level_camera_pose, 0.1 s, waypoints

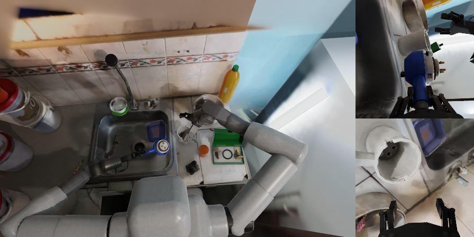R 36 917 452, -35 88 32, -86 -44 26, 71. L -188 964 282, 88 27 40, 34 -93 -12, 24. Camera 1238, -2 89 45, 100 2 0
R509729363465588532414456526071 L453741320588527540534407488024

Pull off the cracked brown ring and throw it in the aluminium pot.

R484727333465592516406466492072 L453741321588526540534407488000
